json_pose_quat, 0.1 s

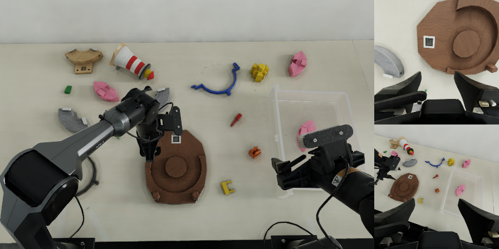R 187 -243 283, 60 17 -79, 27 -96 1, 98. L 307 89 74, 1 2 -100, -100 -8 -1, 74. Camera 9 -10 834, 42 -1 -91, -1 -100 0
{"right": {"position": [0.187, -0.243, 0.283], "rotation": [0.043, -0.936, -0.131, -0.325], "gripper": 0.098}, "left": {"position": [0.307, 0.089, 0.074], "rotation": [0.011, -0.734, 0.679, 0.002], "gripper": 0.074}}

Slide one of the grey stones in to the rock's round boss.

{"right": {"position": [0.187, -0.244, 0.283]}, "left": {"position": [0.323, 0.109, 0.080], "rotation": [0.013, -0.806, 0.591, -0.005]}}
